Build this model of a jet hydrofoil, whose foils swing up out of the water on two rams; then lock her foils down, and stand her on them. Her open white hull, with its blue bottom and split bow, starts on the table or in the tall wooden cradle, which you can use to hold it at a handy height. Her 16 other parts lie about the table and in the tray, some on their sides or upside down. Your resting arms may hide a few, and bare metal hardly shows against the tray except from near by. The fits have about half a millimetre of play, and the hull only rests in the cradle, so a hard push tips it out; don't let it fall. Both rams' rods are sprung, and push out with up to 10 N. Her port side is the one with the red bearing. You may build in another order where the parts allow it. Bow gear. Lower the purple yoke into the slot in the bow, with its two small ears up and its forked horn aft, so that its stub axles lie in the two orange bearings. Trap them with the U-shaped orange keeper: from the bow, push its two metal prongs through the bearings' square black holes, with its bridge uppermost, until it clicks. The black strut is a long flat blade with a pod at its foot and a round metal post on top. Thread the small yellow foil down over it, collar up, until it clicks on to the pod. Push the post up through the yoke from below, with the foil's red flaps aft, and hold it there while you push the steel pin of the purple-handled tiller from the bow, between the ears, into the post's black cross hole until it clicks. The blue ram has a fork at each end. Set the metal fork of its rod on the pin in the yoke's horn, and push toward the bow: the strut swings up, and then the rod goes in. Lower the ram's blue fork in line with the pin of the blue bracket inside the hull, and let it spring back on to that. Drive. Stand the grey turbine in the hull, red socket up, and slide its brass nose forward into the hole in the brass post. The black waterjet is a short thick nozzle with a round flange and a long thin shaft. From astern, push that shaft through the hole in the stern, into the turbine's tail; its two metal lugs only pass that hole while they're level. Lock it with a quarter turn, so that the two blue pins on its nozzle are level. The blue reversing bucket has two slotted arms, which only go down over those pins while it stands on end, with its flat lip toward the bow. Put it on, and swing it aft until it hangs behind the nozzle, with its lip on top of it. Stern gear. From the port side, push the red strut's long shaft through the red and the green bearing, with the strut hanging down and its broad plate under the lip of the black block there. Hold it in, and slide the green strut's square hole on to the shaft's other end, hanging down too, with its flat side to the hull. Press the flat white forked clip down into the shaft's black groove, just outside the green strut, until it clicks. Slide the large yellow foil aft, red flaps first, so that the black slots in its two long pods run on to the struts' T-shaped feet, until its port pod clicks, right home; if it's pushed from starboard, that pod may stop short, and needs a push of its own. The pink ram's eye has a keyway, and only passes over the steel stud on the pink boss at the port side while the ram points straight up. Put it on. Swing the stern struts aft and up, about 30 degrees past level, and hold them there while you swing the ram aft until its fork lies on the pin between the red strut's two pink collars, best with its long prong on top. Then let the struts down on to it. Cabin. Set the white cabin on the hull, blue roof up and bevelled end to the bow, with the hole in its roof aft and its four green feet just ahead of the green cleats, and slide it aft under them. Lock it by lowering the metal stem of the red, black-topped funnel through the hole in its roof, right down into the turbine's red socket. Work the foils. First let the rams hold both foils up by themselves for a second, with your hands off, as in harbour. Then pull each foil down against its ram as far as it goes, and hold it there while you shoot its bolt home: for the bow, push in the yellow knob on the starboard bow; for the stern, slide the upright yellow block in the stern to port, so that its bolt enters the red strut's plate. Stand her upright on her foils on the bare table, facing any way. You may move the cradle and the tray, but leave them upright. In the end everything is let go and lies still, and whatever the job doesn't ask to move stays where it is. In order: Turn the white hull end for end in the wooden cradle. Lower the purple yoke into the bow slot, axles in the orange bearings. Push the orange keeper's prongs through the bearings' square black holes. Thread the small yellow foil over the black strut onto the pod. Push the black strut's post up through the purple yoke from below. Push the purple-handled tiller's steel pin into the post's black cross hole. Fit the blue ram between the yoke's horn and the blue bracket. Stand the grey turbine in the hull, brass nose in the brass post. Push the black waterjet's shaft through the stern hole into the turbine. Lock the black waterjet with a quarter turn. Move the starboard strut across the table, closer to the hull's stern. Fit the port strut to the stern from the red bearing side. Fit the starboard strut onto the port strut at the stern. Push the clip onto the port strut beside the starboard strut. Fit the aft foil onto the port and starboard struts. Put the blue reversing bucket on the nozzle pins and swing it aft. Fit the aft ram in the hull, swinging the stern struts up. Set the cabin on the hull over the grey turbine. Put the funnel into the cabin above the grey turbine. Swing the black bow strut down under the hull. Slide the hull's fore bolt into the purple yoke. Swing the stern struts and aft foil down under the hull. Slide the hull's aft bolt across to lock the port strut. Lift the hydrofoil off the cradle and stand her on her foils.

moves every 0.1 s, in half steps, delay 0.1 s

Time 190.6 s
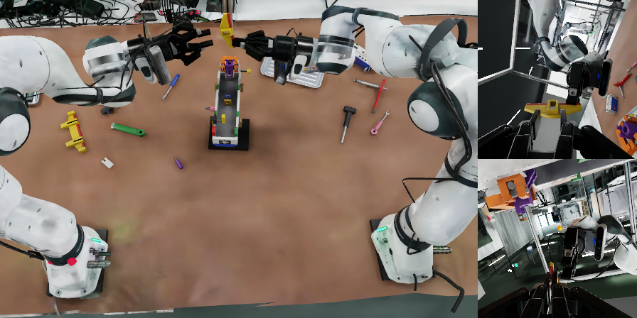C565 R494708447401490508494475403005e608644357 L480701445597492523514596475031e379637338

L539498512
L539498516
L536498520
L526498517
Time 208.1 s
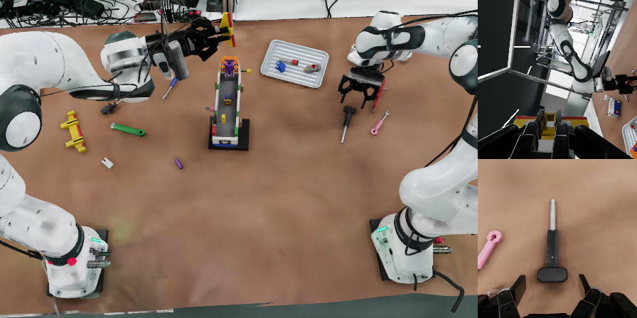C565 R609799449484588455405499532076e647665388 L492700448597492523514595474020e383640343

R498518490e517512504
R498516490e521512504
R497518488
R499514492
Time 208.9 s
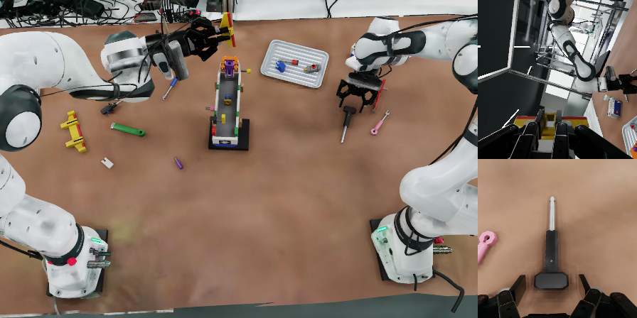C565 R608802447484588455405499531076e650667389 L492700448597492523514595474020e383640343

hold
R503502497
R503502497
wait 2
R502500499500500500460
R500500500500500500460
R500500500500500500460
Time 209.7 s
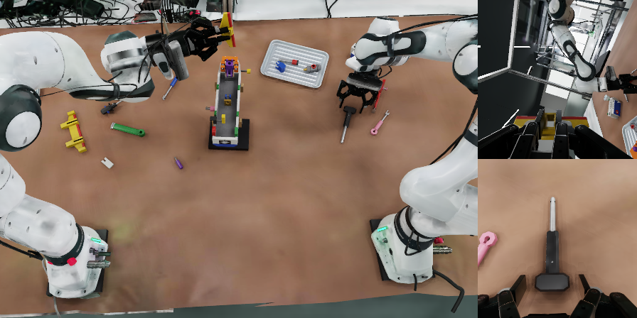C565 R608803447484588455405499532067e650667388 L492700448597492523514595474020e383640343

R500500500500500500460
R500500500500500500460
R500500500500500500460
R500500500500500500460
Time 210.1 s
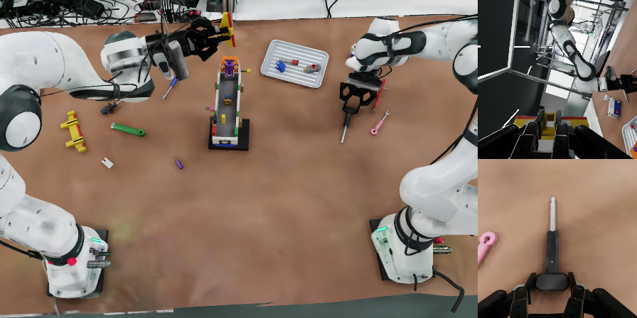C565 R608803447484588455405499532048e650667388 L492700448597492523514595474020e382640343

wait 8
R500494500 L494508470509504505490
R500490500 L489514442517508510490
R500486500 L486520417523510514490
R500474500 L481518400526512517490
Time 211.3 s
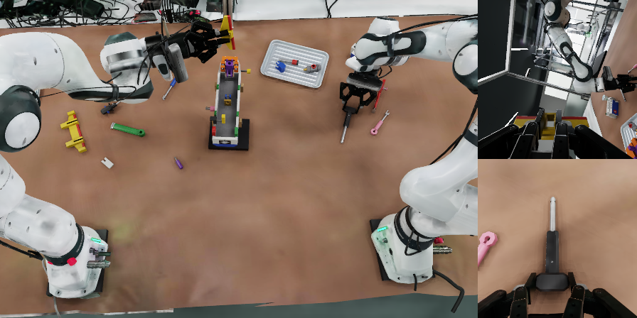C565 R608803447484588455405499532048e650667388 L492702445598494521511597477020e382639341

R500462500e512486487 L479516390529514518490
R500454500e512482482 L480514387529514518490
R501428497 L480514387528514517490
R501408493 L483516388528514517490
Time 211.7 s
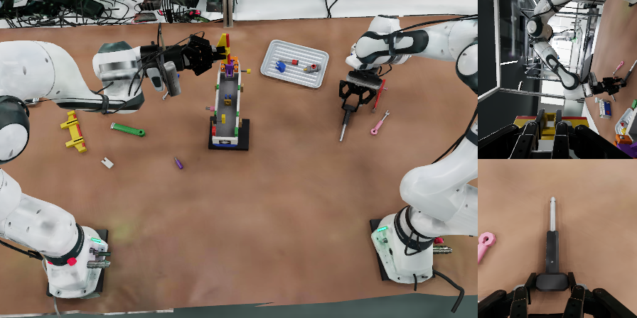C565 R607800448483588456405498532048e652667387 L489705432599501514501599489020e380636334

R503390490 L483518390528514517490
R502404488 L488512417522510512490
R478410483500500500490 L486512417522510512490
R454416478502500504490 L487514415525510514490
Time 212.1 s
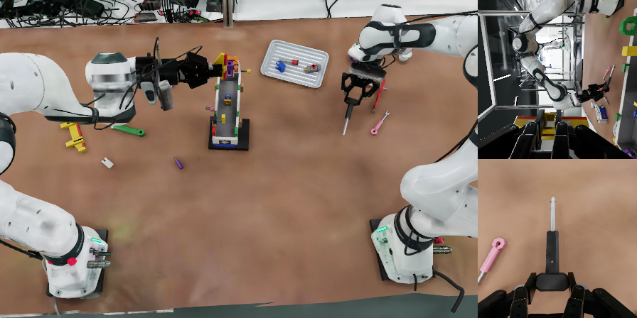C565 R606788449484589457405498531048e652662383 L487708418599507508493600502020e377634324

R437416472502502506490e483452457 L486518407526512517490
R450432473e488462464 L488514423521508515490
R449432471502502504490 L485514422521508515490
R446432473502502504490 L484514418526508515490
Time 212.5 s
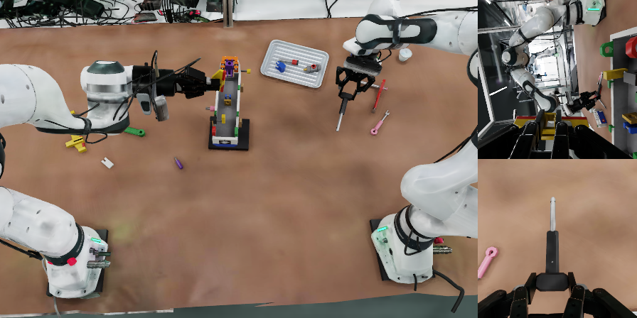C565 R598780448483589459405496531048e650658380 L486710408599512504488599512020e375633318

R437428474502502506490 L482518408529510518490
R450438477 L485514426523508514490
R448436478503502503490 L485512426521508515490
R443432478505502502490 L484512429523508514490
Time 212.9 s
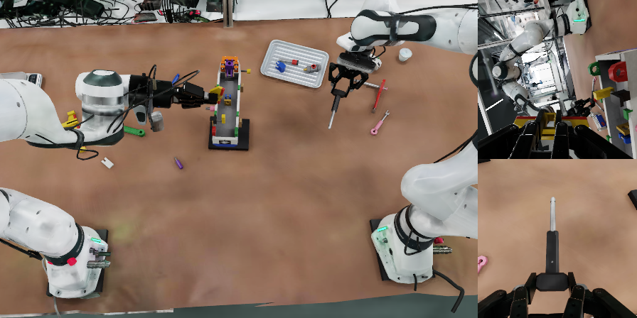C565 R589773446480590460405493531048e648654377 L484712397598518501482596523020e373633310

R434426477506502504490 L484516424524508516490
R449438480506502504490 L488512438520506511490
R447438481506502504490 L493504462517504510490
R445436481506504504490 L500498485515504509490
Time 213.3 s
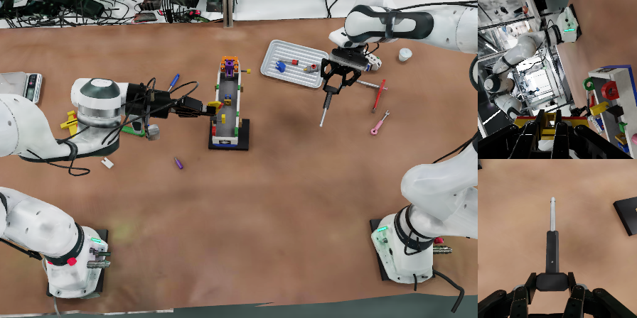C565 R580766444479590462405490530048e645651374 L483714389597524499478592531020e370633302

R434430481507504506490 L505496502514504507490
R448442484506504504490 L509496505511504506490
R446440485508502503490 L512494513509502505490
R442436485508502503490 L515494520506500504490
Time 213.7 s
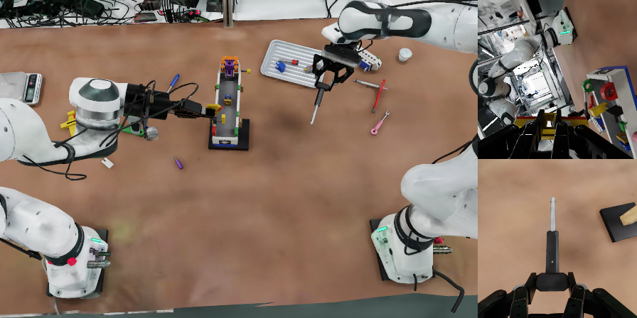C565 R571758443476591465406487530048e642648370 L482714388596526498476590536020e369633300

R432430482509502505490 L516494524
R446440485508502503490 L515496522
R443438487508502503490 L516500517
R439434488508504503490 L512504514
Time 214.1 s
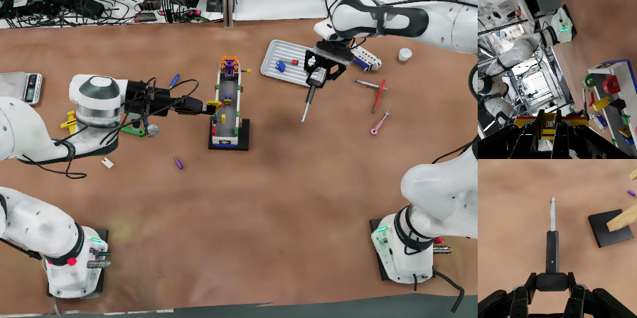C565 R562752441474591468406484530048e639645367 L483712389596527499476590537020e369633300

R427428486509504505490 L512506513
R440438490506502504490 L511508511
R436432492508502503490 L511506511
R430428492509502505490 L511506511
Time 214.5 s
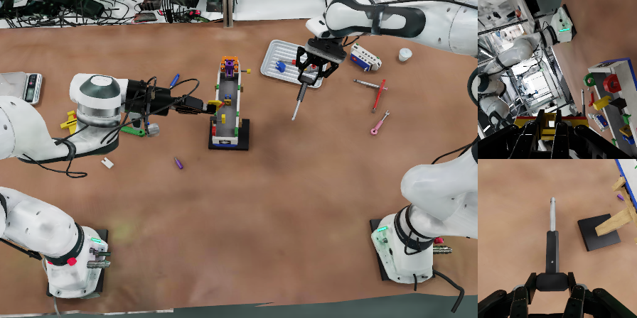C565 R554745439473592471406482530048e636643364 L483712390596527499476590537020e370633301

R421420491507502508490 L511506511
R435430494507502506490 L511506511
R432428493507502506490 L511506511
R430426492507502506490 L510504509
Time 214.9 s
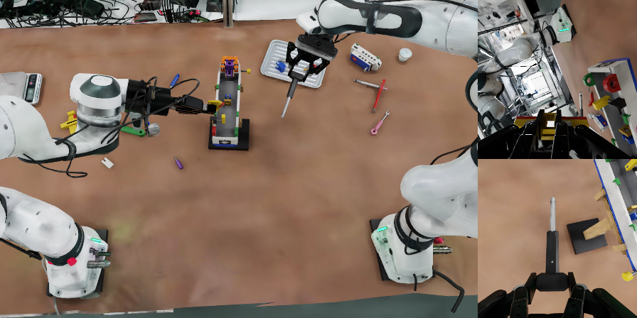C565 R545738438471592474407479529048e633642362 L483712390596527499475589537020e370633301

R420418489507502508490 L507504508
R434428492507502506490 L504502505
R432426491507502506490
R427424491507502508490
